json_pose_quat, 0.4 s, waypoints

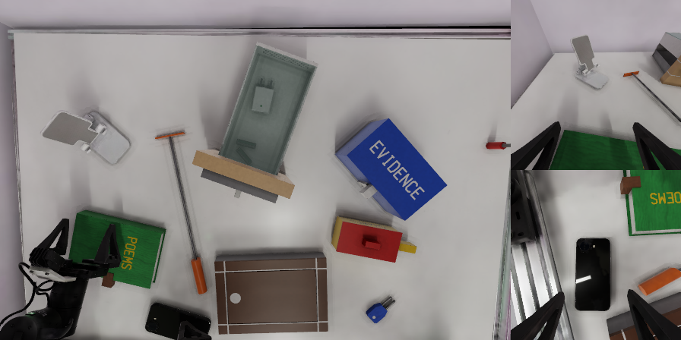R 118 177 71, 14 47 -87, 96 -28 0, 86. L 373 363 74, 93 -10 -36, -10 -99 2, 94. Camera 537 8 599, -8 2 -100, 0 -100 -2
{"right": {"position": [0.118, 0.177, 0.071], "rotation": [0.150, -0.773, -0.582, -0.204], "gripper": 0.086}, "left": {"position": [0.373, 0.363, 0.074], "rotation": [0.036, 0.824, -0.039, 0.564], "gripper": 0.094}}

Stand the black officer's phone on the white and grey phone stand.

{"right": {"position": [0.115, 0.185, 0.017], "rotation": [0.152, -0.779, -0.571, -0.208], "gripper": 0.085}}
